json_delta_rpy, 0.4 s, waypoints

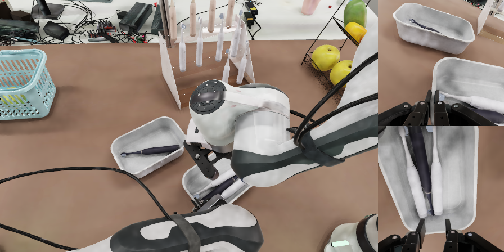R 237 -214 130, 17 -30 -94, 87 50 0, 32. L 130 -98 62, 73 33 -59, 57 -78 26, 8. Camera -111 -69 769, 59 -1 -80, -2 -100 0

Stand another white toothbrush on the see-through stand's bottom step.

{"right": {"position": {"x": 9.0, "y": -10.1, "z": -57.9}, "rotation": {"roll": 0.0, "pitch": -0.6, "yaw": -0.2}}, "left": {"position": {"x": -0.3, "y": 0.9, "z": -5.0}, "rotation": {"roll": 0.2, "pitch": 0.0, "yaw": 0.2}, "grip": 0.00}}
